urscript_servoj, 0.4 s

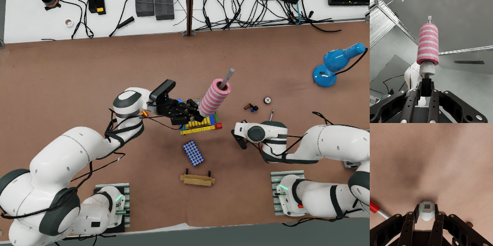R joints 4 13 30 -150 -53 151 -38, 336 -313 25, 14 -22 -97, 86 51 1, 37. L joints -7 12 -23 -122 -107 80 100, 353 9 508, -39 -81 44, -67 58 47, 23. Camera 237 72 1203, 14 -1 -99, -7 -100 0
servoj([0.0701, 0.2198, 0.5219, -2.6239, -0.9292, 2.6396, -0.6574]) # right
rq_move(149) # right
servoj([-0.1271, 0.2077, -0.4035, -2.1294, -1.8728, 1.3903, 1.7413]) # left
rq_move(189) # left

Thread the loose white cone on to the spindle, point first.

servoj([0.0682, 0.2091, 0.5249, -2.6334, -0.9215, 2.6436, -0.6616]) # right
rq_move(255) # right
rq_move(255) # left
